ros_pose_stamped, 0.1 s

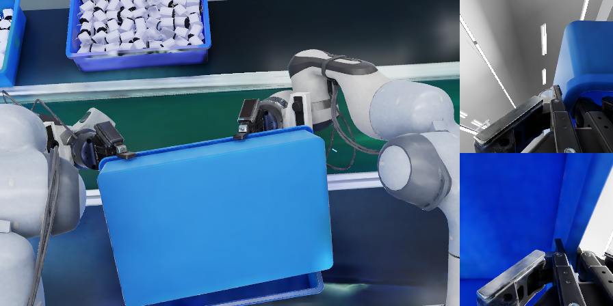R 450 -22 312, -61 44 66, 75 5 66, 12. L 422 188 322, -47 -65 59, -76 -4 -65, 11. Camera 51 31 1081, 44 -4 -90, -8 -100 0
right_pose: {position: {x: 0.4502, y: -0.0220, z: 0.3121}, orientation: {x: 0.092, y: -0.403, z: -0.684, w: 0.601}}
right_gripper: {position: 0.0118}
left_pose: {position: {x: 0.4222, y: 0.1884, z: 0.3216}, orientation: {x: 0.003, y: -0.452, z: 0.721, w: 0.525}}
left_gripper: {position: 0.0115}

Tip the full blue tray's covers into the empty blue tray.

right_pose: {position: {x: 0.4478, y: -0.0209, z: 0.3194}, orientation: {x: 0.083, y: -0.380, z: -0.684, w: 0.617}}
right_gripper: {position: 0.0001}
left_pose: {position: {x: 0.4292, y: 0.1912, z: 0.3219}, orientation: {x: 0.017, y: -0.440, z: 0.727, w: 0.527}}
left_gripper: {position: 0.0000}
